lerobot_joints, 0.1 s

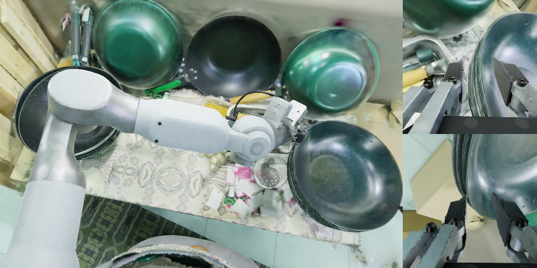R joints -129 32 96 113 -44 46 -37, 336 -519 161, 53 11 -84, 54 72 43, 26. L joints 151 79 -105 -94 -127 4 -40, 528 -235 181, 50 -56 -66, -53 -80 27, 30. Camera 131 -7 939, 39 7 -92, 19 -98 0
{"right_j1.pos": -128.5, "right_j2.pos": 32.2, "right_j3.pos": 95.8, "right_j4.pos": 112.9, "right_j5.pos": -43.9, "right_j6.pos": 45.6, "right_j7.pos": -36.7, "right_grip.pos": 28, "left_j1.pos": 150.7, "left_j2.pos": 79.2, "left_j3.pos": -104.9, "left_j4.pos": -93.5, "left_j5.pos": -127.3, "left_j6.pos": 4.2, "left_j7.pos": -39.9, "left_grip.pos": 32}

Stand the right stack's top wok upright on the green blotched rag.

{"right_j1.pos": -128.8, "right_j2.pos": 31.6, "right_j3.pos": 91.9, "right_j4.pos": 112.1, "right_j5.pos": -47.1, "right_j6.pos": 43.2, "right_j7.pos": -33.5, "right_grip.pos": 28, "left_j1.pos": 152.6, "left_j2.pos": 80.9, "left_j3.pos": -103.7, "left_j4.pos": -91.7, "left_j5.pos": -125.8, "left_j6.pos": 2.8, "left_j7.pos": -39.7, "left_grip.pos": 32}
